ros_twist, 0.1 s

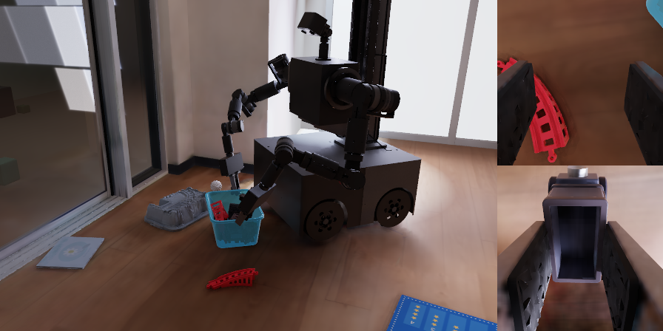R 308 -284 83, -11 21 -97, -74 -67 -6, 22. L 483 334 223, 37 -34 -87, -73 -68 -5, 41. Camera 944 1683 950, -32 -88 -34, -94 34 0

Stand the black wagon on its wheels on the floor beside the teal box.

right_twist: {linear: {x: -0.013, y: -0.027, z: -0.016}, angular: {x: 0.00, y: 0.00, z: 0.00}}
right_gripper: {position: 0.000}
left_twist: {linear: {x: 0.000, y: 0.000, z: 0.000}, angular: {x: 0.00, y: 0.00, z: 0.00}}
left_gripper: {position: 0.040}
